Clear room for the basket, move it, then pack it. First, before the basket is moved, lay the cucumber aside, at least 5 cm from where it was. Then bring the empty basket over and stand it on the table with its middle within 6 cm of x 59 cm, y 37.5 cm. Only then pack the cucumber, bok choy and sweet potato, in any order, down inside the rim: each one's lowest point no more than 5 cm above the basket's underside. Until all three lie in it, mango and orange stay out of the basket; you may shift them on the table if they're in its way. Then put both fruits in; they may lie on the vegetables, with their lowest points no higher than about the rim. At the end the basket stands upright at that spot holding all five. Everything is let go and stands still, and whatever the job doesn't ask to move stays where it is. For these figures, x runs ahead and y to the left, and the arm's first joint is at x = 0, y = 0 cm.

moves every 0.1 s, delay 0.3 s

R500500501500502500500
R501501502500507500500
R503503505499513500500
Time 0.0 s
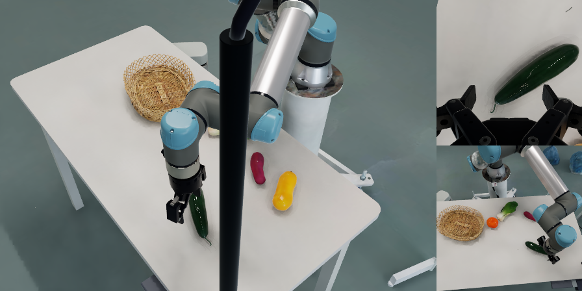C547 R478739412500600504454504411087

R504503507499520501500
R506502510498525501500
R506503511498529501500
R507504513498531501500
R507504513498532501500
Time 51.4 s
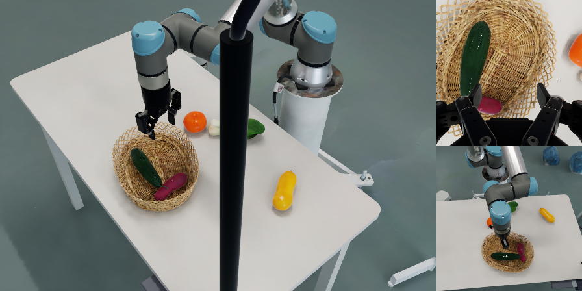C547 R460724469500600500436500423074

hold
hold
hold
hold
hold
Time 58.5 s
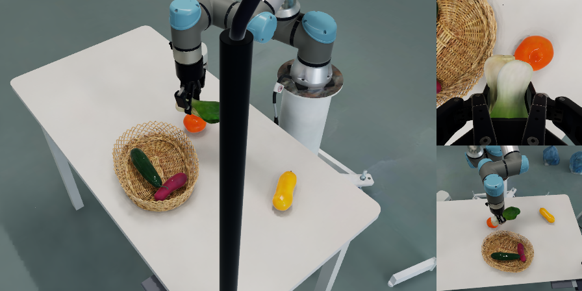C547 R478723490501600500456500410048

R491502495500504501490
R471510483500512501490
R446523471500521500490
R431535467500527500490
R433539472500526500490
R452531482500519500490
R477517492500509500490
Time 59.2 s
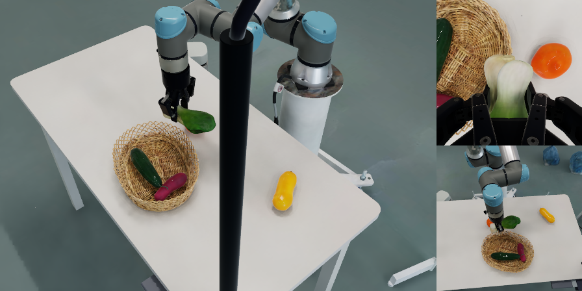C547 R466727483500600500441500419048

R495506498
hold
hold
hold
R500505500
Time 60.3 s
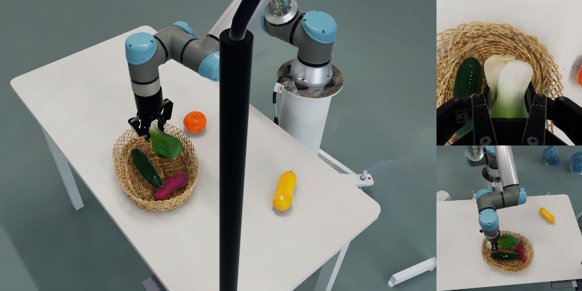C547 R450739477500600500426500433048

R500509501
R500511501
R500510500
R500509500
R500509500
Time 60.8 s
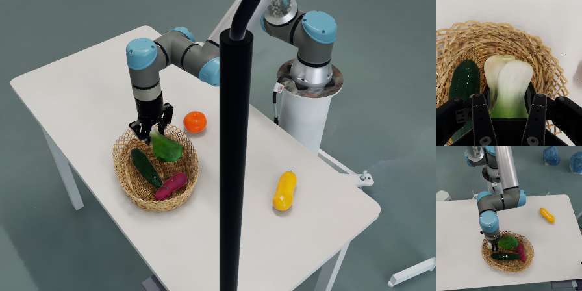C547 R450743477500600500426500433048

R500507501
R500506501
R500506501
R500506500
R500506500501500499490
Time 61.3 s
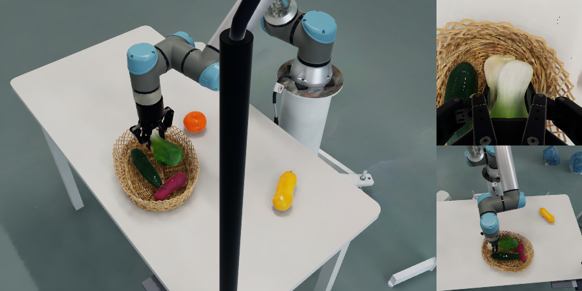C547 R450747477500600500426500433048

R500505500
R500504500
R500503500
R500504500
R500504501
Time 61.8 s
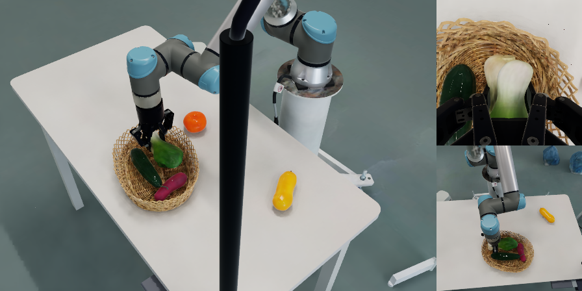C547 R450749477500600501426501433048

R500504501
R500504500
R500504500
R501504500
R501504501
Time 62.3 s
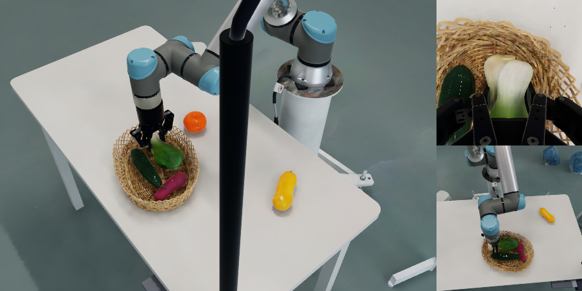C547 R450750477500600501426501433048

R500504501
R500504500
R500503500
R500502500
hold
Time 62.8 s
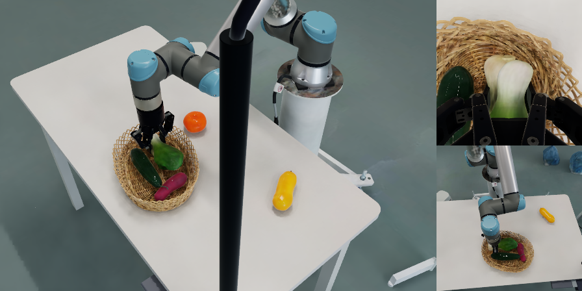C547 R450751477500600501426501433048

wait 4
R500500500500500500520
R500500500500500500520
R500492500500500500520
R500484500500500500515
R500470499
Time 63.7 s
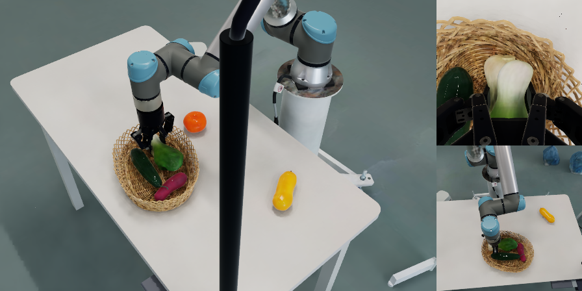C547 R450752477500600501426501433050

R500462498499501500500
R511459494499509500500
R522462490499517500500
R531465486500522501500
R533468485500522501500
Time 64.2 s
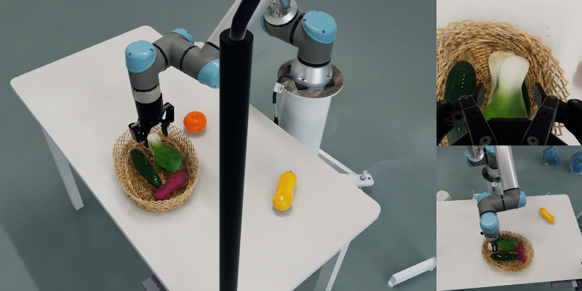C547 R451743477501600501425501434068

R522479490500514501500
R509490496500506500500
R500498500
R500498500
hold
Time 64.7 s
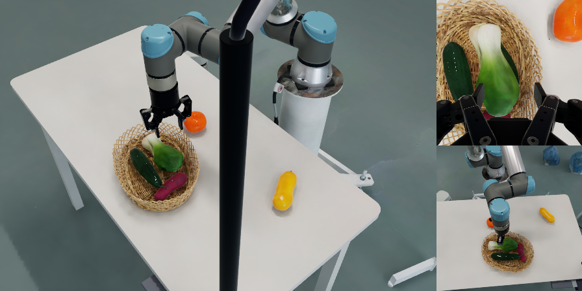C547 R462730472501600500409501458068

hold
R502499498
R507500494500502500500
R515501486499505500500
R525503480499507500500
R533504474500509500500
R541505470500511501500
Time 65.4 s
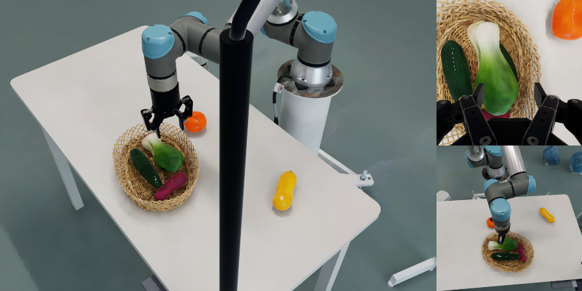C547 R464730471501600501409501459068

R547506467500514501500
R552507466500515501500
R556507467500516500500
R560508468500516500500
R564508470499517500500
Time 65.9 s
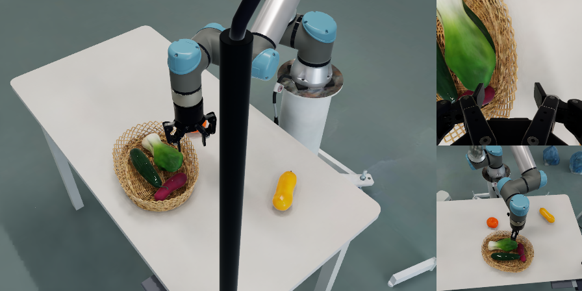C547 R481733458500600500403500475068

R565508473500517500500
R565507476500517500500
R563507480500516500500
R560507483499515500500
R556506488499514500500
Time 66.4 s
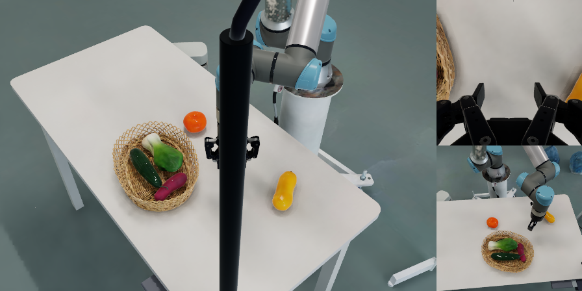C547 R509737444500600500400500501068

R550506491500513500500
R544505493500512500500
R535504495500509500500
R527502497500507500500
R516501499500504501500
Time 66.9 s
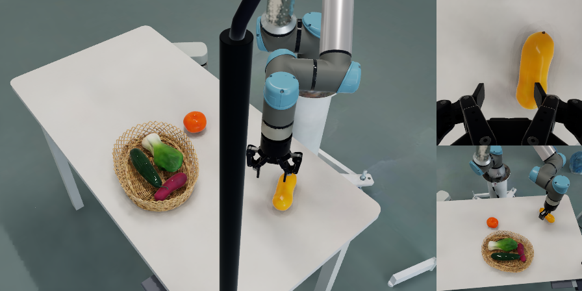C547 R535740437500600500403500524068

R507500499
hold
hold
hold
hold
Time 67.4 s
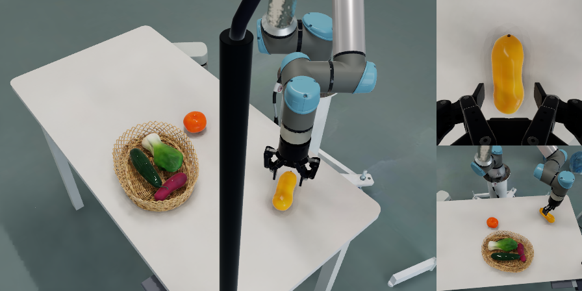C547 R544741436500600501405500532068

R500512499
R500537499500499500500
R501549501
R501534502
R500511502
R500502501
R500502501
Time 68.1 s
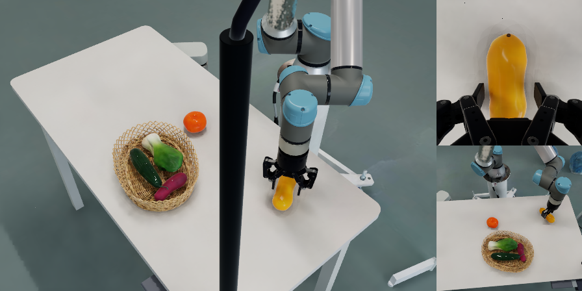C547 R544752436500600500405500531068

R500502501
R500502501
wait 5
R500500500500500500460
R500500500500500500460
R500500500500500500460
R500500500500500500460
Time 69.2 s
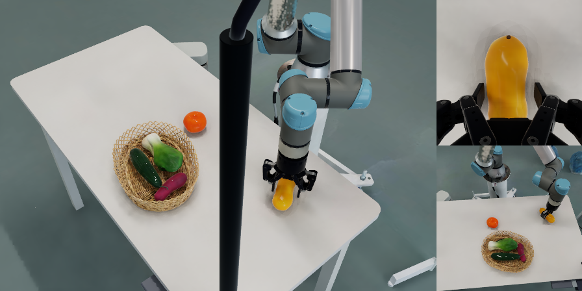C547 R544754436500600500405500531068

R500500500500500500460
R500500500500500500460
R500500500500500500460
hold
hold
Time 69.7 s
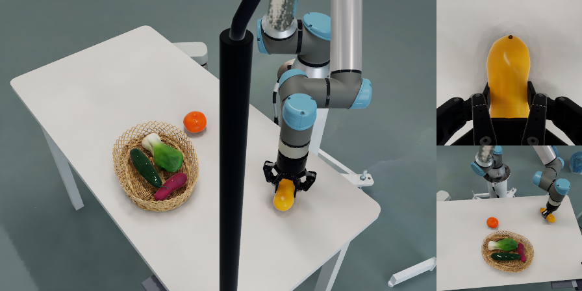C547 R544754436500600500405500531048

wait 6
R498490501500502500490
R495480502500504500490
R481468506499509500490
R469464510499512500490
R458461514499514500490
R456460515499513500490
R453459516499513500490
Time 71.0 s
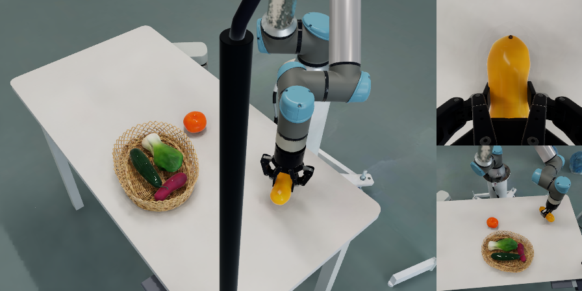C547 R540747438500600501407499538048

R453459516499514500490
R453459516500514500490
R453458516499514500490
R470472510499508500490
R488487504499503500490
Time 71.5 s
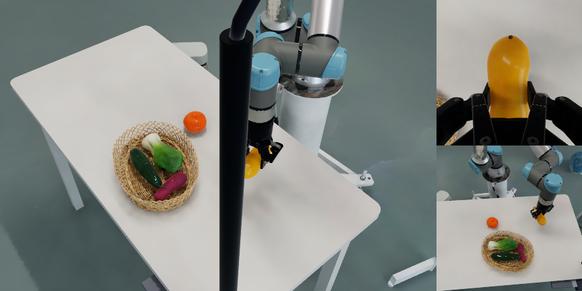C547 R519730446500600501418499557048

R501498499
R500498499
R500498499
R500498499
hold
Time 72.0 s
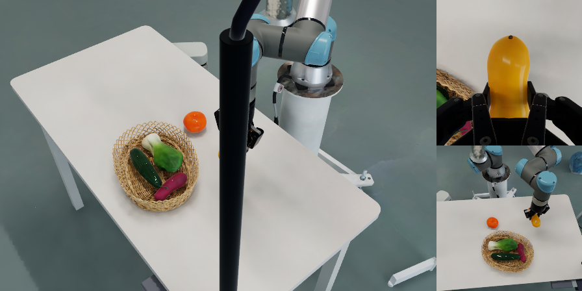C547 R510722449500600500423500564048

hold
R485501501500503500490
R446508507500511500490
R396519521500521500490
R358530540500528500490
R402522532500520500490
R405525543501519500490
R411525549501518500490
R408526554500518500490
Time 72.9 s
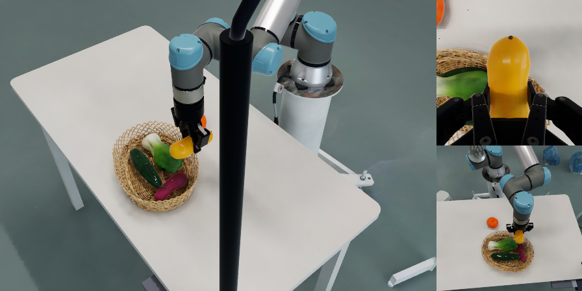C547 R473728458500600500442500581048

R459514527500509500490
R490505507
hold
hold
hold
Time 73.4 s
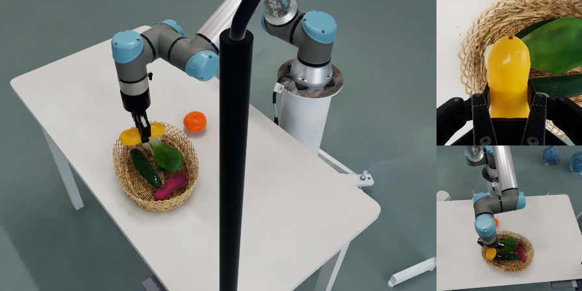C547 R442736475500600500461500592048

hold
hold
hold
hold
hold
R500503500
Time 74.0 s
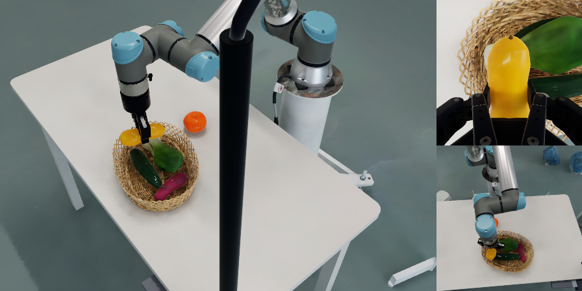C547 R442737475500600501461499592048

R500505500
R500507500
R501507501
R501507501
R500506501
R500506500
R500505500
R501505501
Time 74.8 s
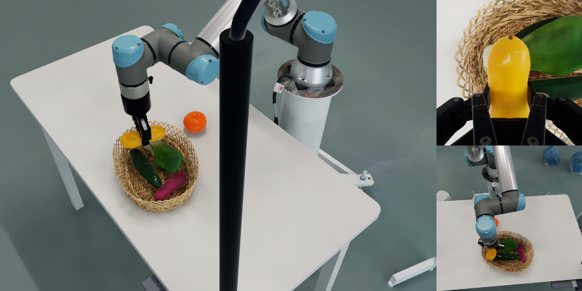C547 R442739475500600501461499592048

R500504501
R500504501
R500503500
R500503500
R501504500
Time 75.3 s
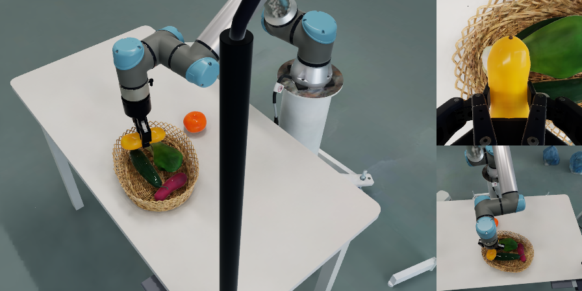C547 R442741475500600501462499592048

R501504500
R501504500
R501505501
R501505501
R501506501
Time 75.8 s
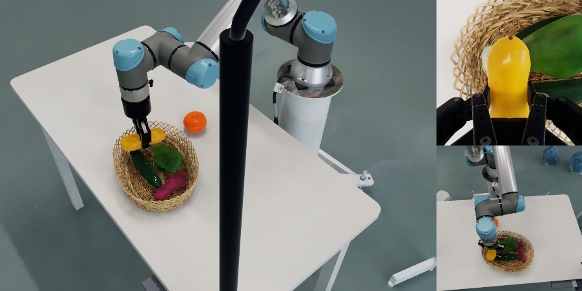C547 R442742475500600500462500592048

R502506501
R500500500
R500500500
hold
hold
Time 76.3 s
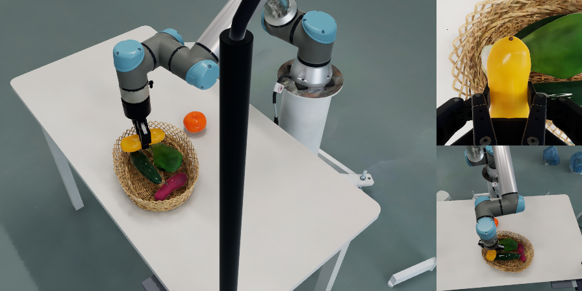C547 R442743475499600500462500592048

hold
R500501500499500501539
R500501500499500501539
R501493500500500500539
R501483500500500500533
